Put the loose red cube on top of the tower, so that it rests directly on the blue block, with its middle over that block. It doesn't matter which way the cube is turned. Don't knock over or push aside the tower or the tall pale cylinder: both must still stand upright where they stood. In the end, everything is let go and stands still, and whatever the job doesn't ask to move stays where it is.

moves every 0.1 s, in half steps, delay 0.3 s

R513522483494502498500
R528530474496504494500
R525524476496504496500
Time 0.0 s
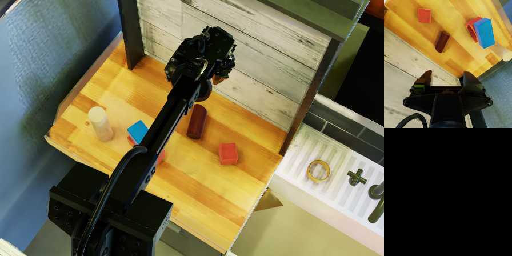C568 R498675341485596525403490479056

R530524476496506496500
R542536467493508492500
R542542465491508493500
R542544467490508493500
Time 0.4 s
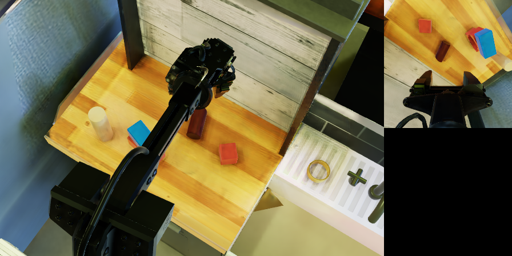C568 R500680336487597519402491480056

R540546467490506493500
R534546470492506495500
R527526482496508496500
R521522491498506496500
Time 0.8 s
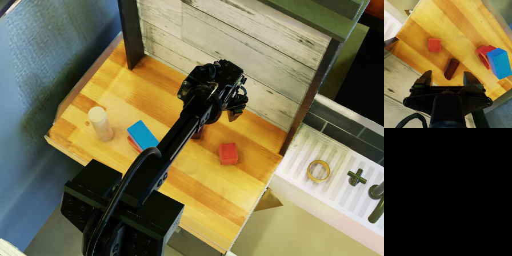C568 R506691328494599509402495482056

R518524493500506496500
R518524493500506496500
R518520493498506496500
R516512495500506498500
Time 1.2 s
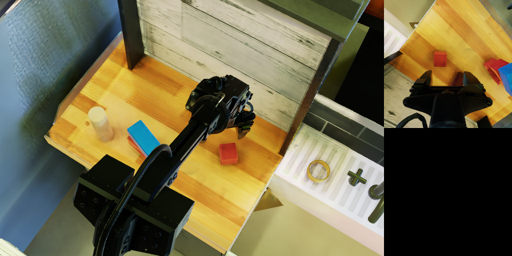C568 R509697325496600503401497484056

R514510497502506498500
R516508499502506498500
R514508499
R514510497502506498500
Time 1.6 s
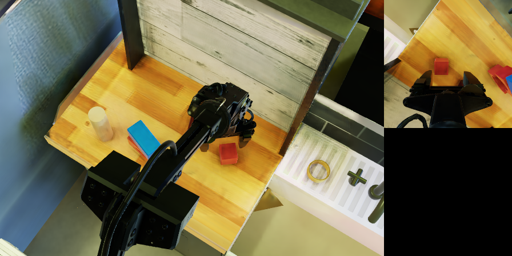C568 R510701323498600500401498485056

R514506499502506496500
R512502501
R510498503506504500500
R510494505506504500500
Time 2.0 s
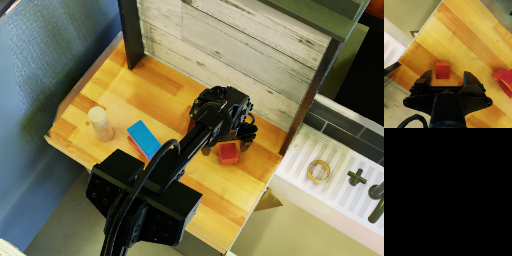C568 R511704322499600497401499486056

R508494503506504498500
R510494503506502498500
R508494503506504500500
R508494503
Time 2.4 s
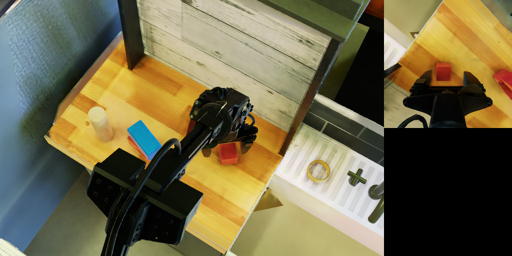C568 R511705322499600497401499486056

R506494502
R502496504
R502498502
R500498500
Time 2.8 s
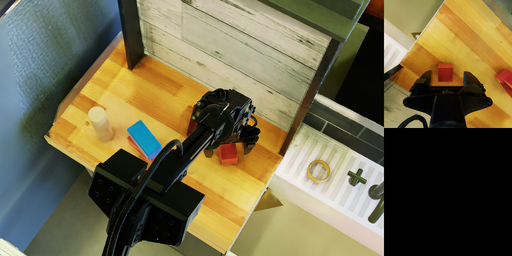C568 R512705322500600498401499487056

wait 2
R504512506
R509520509
R509522509
R506522506
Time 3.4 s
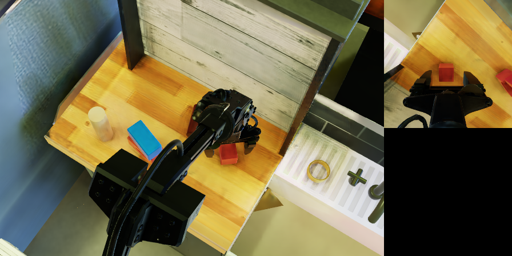C568 R513705322500600498401500487056

R502518502
R500518502
R502518502
R500518502
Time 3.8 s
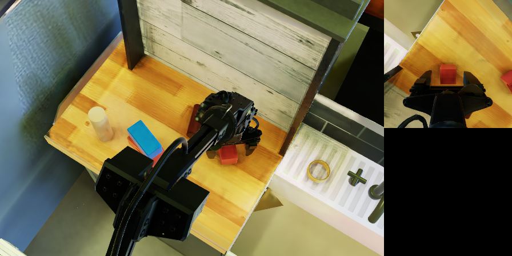C568 R513709323500600498401500488056

R502514502
R500508502500500500460
R502504502500500500460
R502502502500500500460
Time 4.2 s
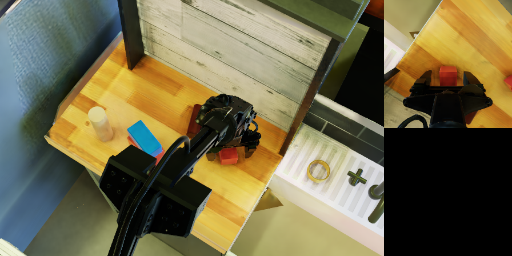C568 R513711323500600497401499488056

R500500504500500500472
R500502502500500500472
R500502502500500500472
hold
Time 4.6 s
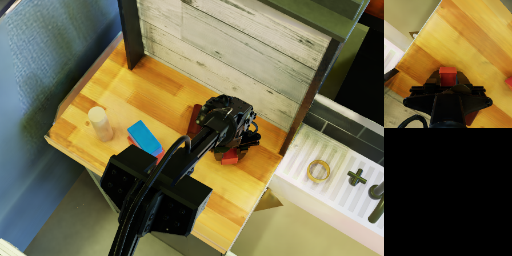C568 R513712323500600497401499488028

hold
hold
hold
R494478500
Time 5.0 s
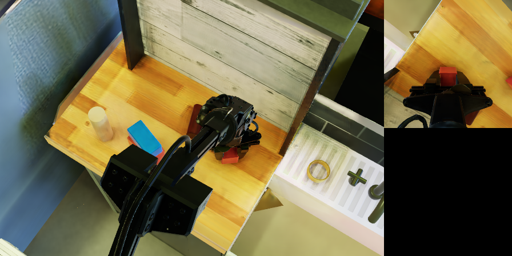C568 R514712323500600498401500488028

R490456501
R474430500
R460410499
R444406502
R424416503
R416434505
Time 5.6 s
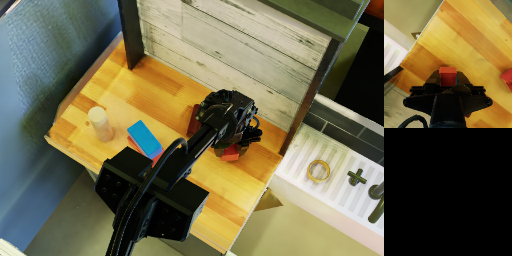C568 R512702322500600498400500490028

R418448505
R428460501
R426466499
R426470499
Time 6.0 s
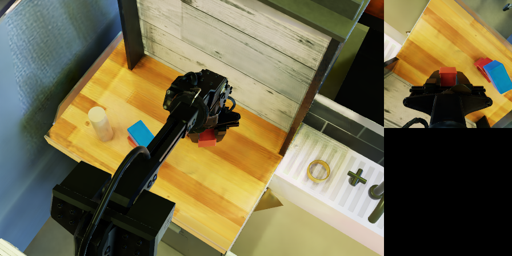C568 R501691323500600499400500491028

R428474499
R448482497
R460498497
R468512494
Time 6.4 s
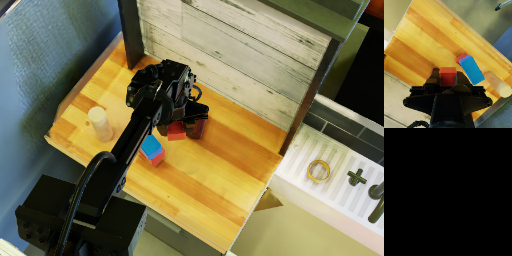C568 R488685324500600499400500491028

R468514496
R472512500
R476510500
R478510497
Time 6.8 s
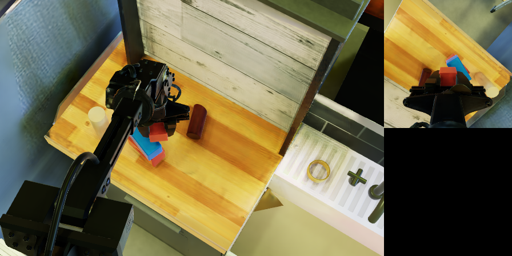C568 R482686323500600498400500490028

R480510497
R480510497
R478510497
R482506497
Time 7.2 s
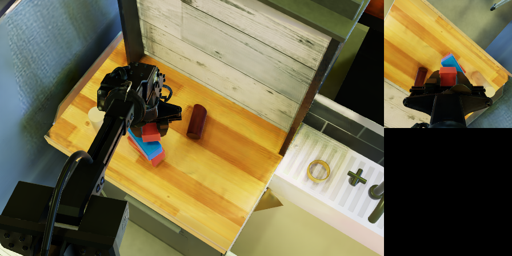C568 R480687324500600499401500490028

R486502497
R490502497
R492502497
R492502497
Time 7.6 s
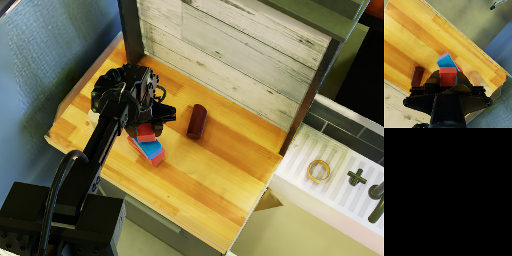C568 R478688324500600500401500490028

R494502498
hold
hold
hold
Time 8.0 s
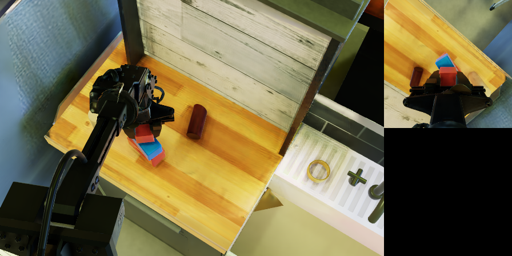C568 R477688324500600499401500489028

hold
R500504500
R500510500
R500510498
R498510498
R498506500498500500528
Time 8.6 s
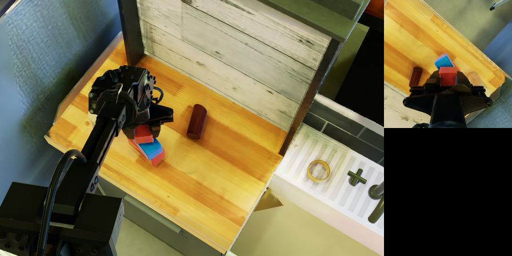C568 R477688324500600500401500489028

R500504500498500500528
R500502500500500500522
hold
hold
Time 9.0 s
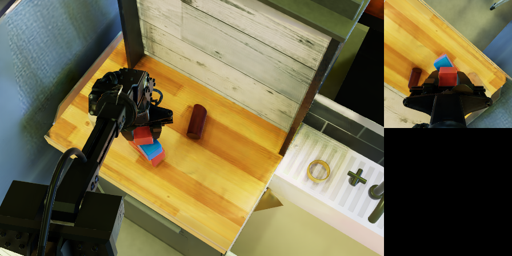C568 R477690323500600499401500489051

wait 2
R502478502
R502456506
R502422504
R504398504
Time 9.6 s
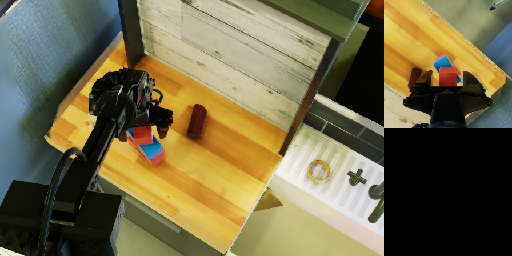C568 R477690323500600499401500489054

R504424506
R504466506
R504490500
R504492498
